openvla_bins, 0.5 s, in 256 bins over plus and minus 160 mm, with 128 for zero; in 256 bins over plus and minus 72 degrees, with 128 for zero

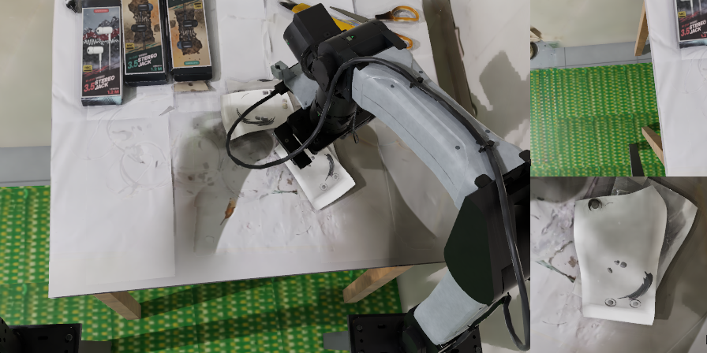R 84 -56 799, -7 32 94, 80 -55 24, 98. L -413 -96 560, -10 -16 98, 99 1 10, 98. Camera 849, 8 -31 -95

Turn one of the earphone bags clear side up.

132 157 157 145 133 128 255 128 128 128 128 128 128 255
